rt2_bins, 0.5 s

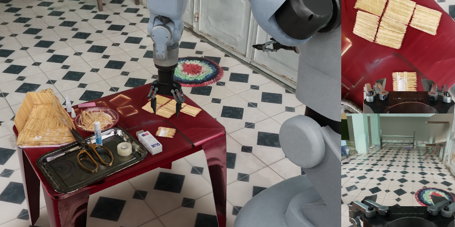R 537 -232 124, 95 11 -29, 12 -99 2, 103. L 381 309 58, 1 0 -100, -74 -67 -1, 71. Camera -577 893 793, 71 -45 -55, -53 -85 0

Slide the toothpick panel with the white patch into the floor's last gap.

0 128 128 128 128 128 128 0 120 133 115 128 129 136 79
